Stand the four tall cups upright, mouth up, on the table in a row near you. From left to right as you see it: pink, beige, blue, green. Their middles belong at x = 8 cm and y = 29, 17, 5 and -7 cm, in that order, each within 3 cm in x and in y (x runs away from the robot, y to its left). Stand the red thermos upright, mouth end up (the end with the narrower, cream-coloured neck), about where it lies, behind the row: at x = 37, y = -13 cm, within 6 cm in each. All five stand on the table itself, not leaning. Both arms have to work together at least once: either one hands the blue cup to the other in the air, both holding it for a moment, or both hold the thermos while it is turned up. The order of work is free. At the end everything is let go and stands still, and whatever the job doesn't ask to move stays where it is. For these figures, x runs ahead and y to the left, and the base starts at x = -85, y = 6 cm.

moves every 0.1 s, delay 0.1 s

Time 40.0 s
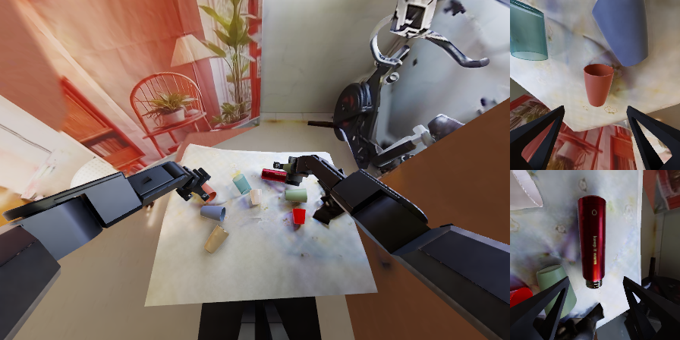C560 R539675347487594533518470594083e581590276 L435673326506598519432518429095e400574272

R496506499 L498507498
R499502501 L498504498
R498501501
R498501501
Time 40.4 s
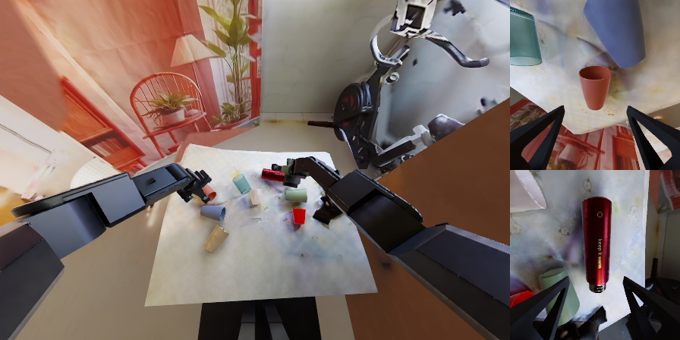C560 R538677346487594532518471594083e579590277 L434675326504598519430516430095e402575273

R498501501
R498501501
R498501501
R498501501
R498501500
hold
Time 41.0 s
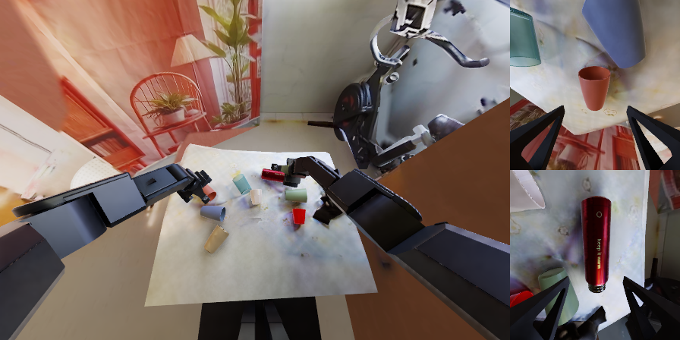C560 R538677347487594532518471594083e579590277 L434675326504598519430516430095e402575273

hold
hold
R499505501 L502504499
R499510504 L503509497
R498516506499499500500 L504517495498500500500
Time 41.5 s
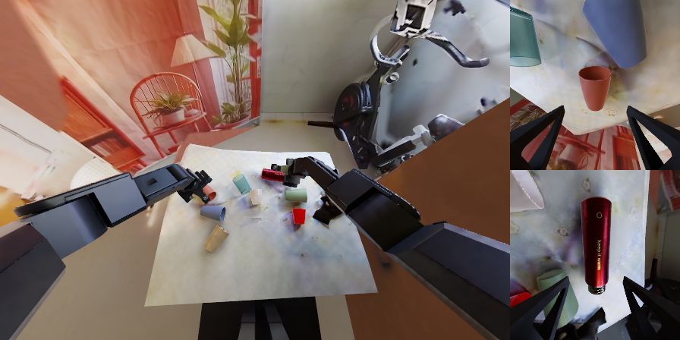C560 R538678347487594532518470594083e578590278 L435675326504598519430516430095e402575274

R500520507 L504525491497500499500
R503522505497501498500 L502527491
R505523502496501497500 L499526493
R505516501497501497500 L497518496
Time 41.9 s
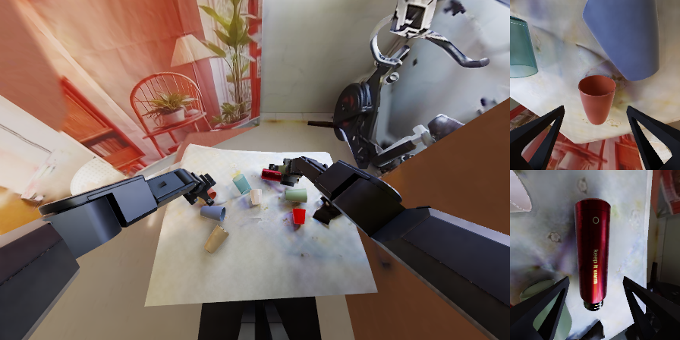C560 R535684352484593533516470594083e567585287 L438684325506598518430517431095e408579275

R508515495496502496500 L497511497
R512513492497502497500e497504502 L497508497
R512512497e506510499 L500509499
R511513497 L499510498
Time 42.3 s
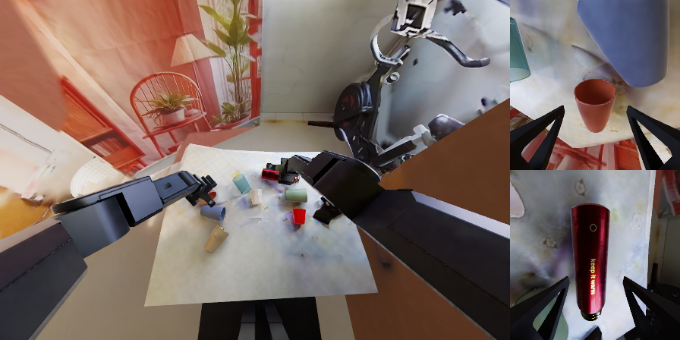C560 R533686353486594532516470594083e556580294 L438687325506598518430517431095e411581276

R511513498 L499510498
R510511500 L500509500
R510512500 L500509500
R508509502 L501507502
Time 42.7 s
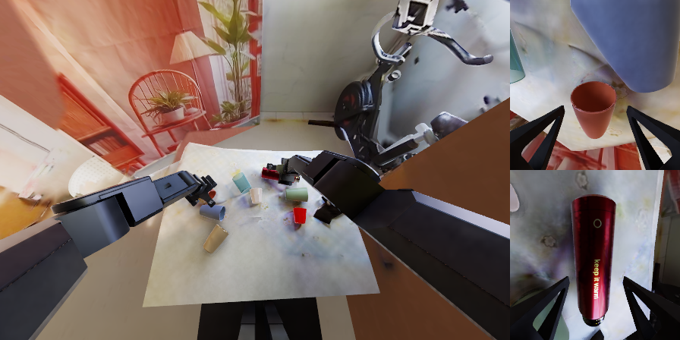C560 R535686355487594531516471594083e557580296 L439687328506598517429516431095e411581278

R506510501 L500508502
R506509500 L500507501
R506508502 L501505504
R505507501e503508501 L501504504
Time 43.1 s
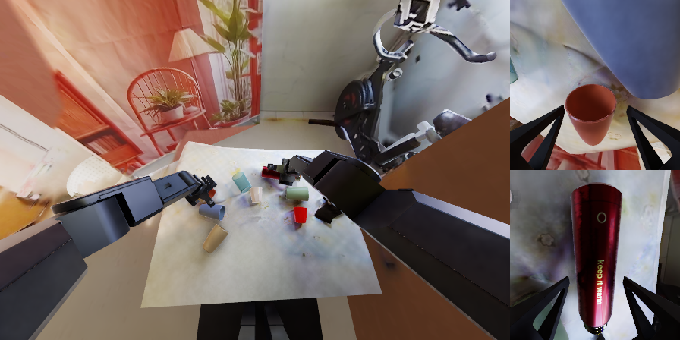C560 R535687350487594531517471594083e556580292 L438688324506598517429516431095e411582275

R501506505e504510500 L503503507
R498506504 L502504507
R500508504 L503505508502500498500
R501508504 L503505507
